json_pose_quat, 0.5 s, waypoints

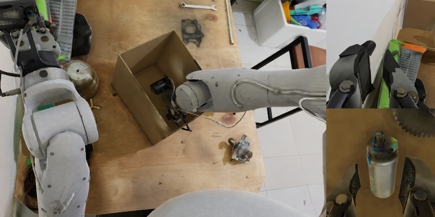R 388 -115 24, 1 -6 -100, 51 -86 5, 44. L 487 304 419, 95 31 0, 31 -95 0, 8. Camera 151 192 848, 29 -30 -91, -9 -96 28
{"right": {"position": [0.388, -0.115, 0.024], "rotation": [0.029, 0.964, 0.263, -0.001], "gripper": 0.044}, "left": {"position": [0.487, 0.304, 0.419], "rotation": [0.111, -0.698, -0.111, -0.698], "gripper": 0.008}}

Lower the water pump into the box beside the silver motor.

{"right": {"position": [0.386, -0.117, 0.211]}, "left": {"gripper": 0.007}}
